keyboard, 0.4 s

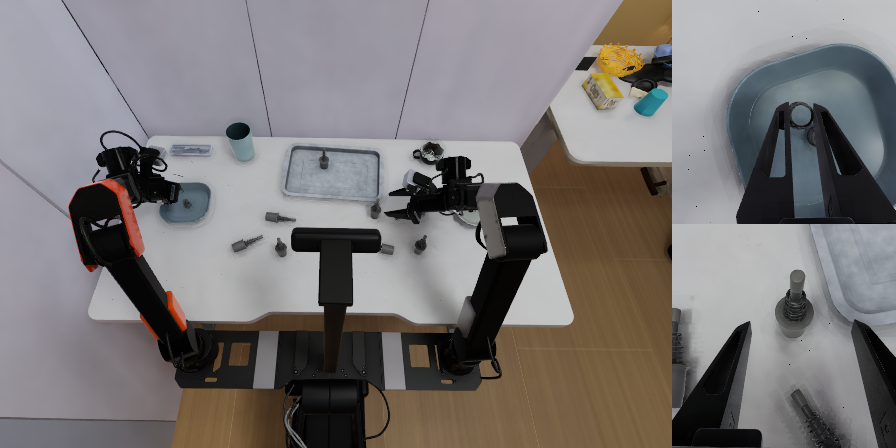R 159 799 517, -82 52 24, 28 -1 96, 60. L -423 801 567, 17 76 63, 96 -1 -26, 14. Camera 873, 2 87 49, 100 -2 0

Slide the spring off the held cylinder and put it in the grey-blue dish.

R> a23 f43 w6 x18 L> d2 f25 w7 q3 x14
